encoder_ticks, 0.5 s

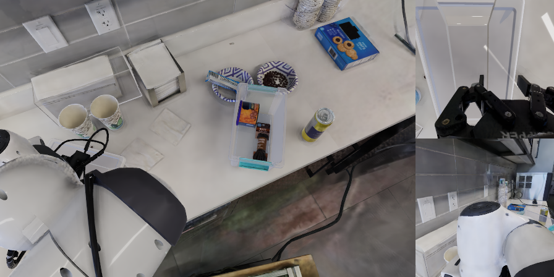R joints 34 27 7 -118 -5 145 -19, 445 393 16, 0 1 -100, -89 46 1, 66. Camera 159 14 863, 39 -8 -92, -20 -98 0
2438,2355,2127,704,1991,3700,1837,66

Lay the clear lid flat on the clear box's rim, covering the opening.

2438,2358,2126,706,1990,3698,1835,13
